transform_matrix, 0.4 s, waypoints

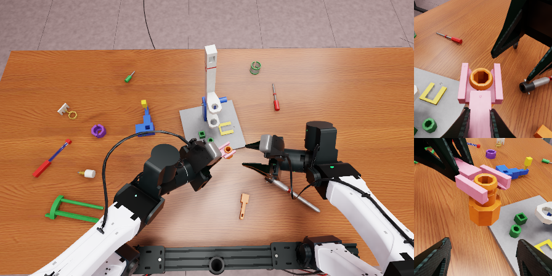R 257 -86 169, 24 90 -35, 97 -24 5, 50. L 250 4 185, 47 -78 -42, -86 -52 1, 15. Camera 58 35 795, 37 -1 -93, -2 -100 1
right matrix: 0.038 0.969 0.244 0.257 0.357 -0.241 0.903 -0.086 0.933 0.052 -0.355 0.169; gripper: 0.050
left matrix: 0.224 -0.856 0.466 0.250 -0.357 -0.517 -0.778 0.004 0.907 0.008 -0.421 0.185; gripper: 0.015

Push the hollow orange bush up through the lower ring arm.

right matrix: 0.044 0.984 0.175 0.269 0.341 -0.179 0.923 -0.039 0.939 0.019 -0.344 0.150
left matrix: 0.222 -0.856 0.467 0.250 -0.356 -0.517 -0.779 0.004 0.908 0.007 -0.419 0.185; gripper: 0.000
